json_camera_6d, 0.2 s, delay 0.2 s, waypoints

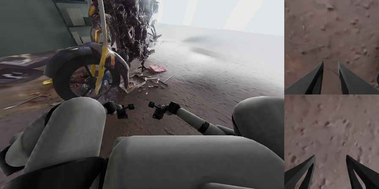R 111 174 692, -39 49 78, 44 -65 62, 59. L -137 184 675, 27 60 75, 32 68 -66, 28. Base. Camera 750, 0 -70 -71
{"right": {"position": [0.111, 0.174, 0.692], "rotation": [-0.812, -0.582, -0.036, 0.437, -0.648, 0.623], "gripper": 0.059}, "left": {"position": [-0.137, 0.184, 0.675], "rotation": [0.907, -0.421, 0.007, 0.321, 0.682, -0.657], "gripper": 0.028}, "base": [0.000, 0.000, 0.000]}

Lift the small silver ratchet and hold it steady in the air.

{"right": {"position": [0.111, 0.174, 0.692], "rotation": [-0.812, -0.583, -0.038, 0.441, -0.654, 0.615], "gripper": 0.060}, "left": {"position": [-0.138, 0.184, 0.676], "rotation": [0.905, -0.424, 0.013, 0.328, 0.680, -0.655], "gripper": 0.028}, "base": [0.015, -0.012, 0.017]}
